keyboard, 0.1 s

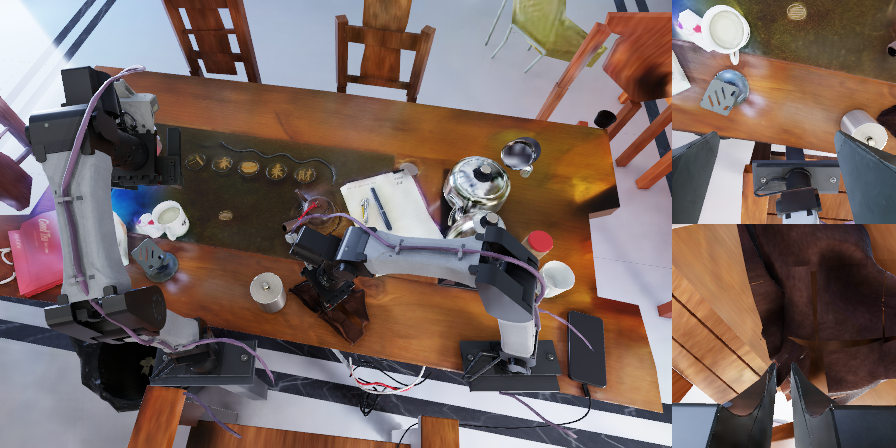R -30 842 262, -33 94 0, 73 26 63, 10. L -347 595 424, -1 88 48, 100 0 1, 87. Camera 915, -1 87 49, 100 1 0

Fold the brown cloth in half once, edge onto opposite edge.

R> r1 x10
